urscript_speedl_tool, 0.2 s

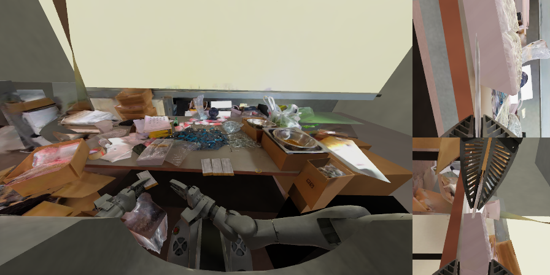R -173 524 404, -82 0 57, 1 -100 0, 26. L -320 523 429, 24 19 95, 10 -98 17, 5. Base. Camera 564, 0 51 86, 100 0 0

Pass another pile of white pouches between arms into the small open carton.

speedl(in_tool([-0.083, -0.019, -0.121, 0.03, -0.25, -0.02]), a=5) # right
rq_move(195) # right
speedl(in_tool([0.075, -0.023, -0.099, 0.37, 0.15, 0.07]), a=5) # left
rq_move(250) # left
set_base([0.000, 0.000, 0.00])
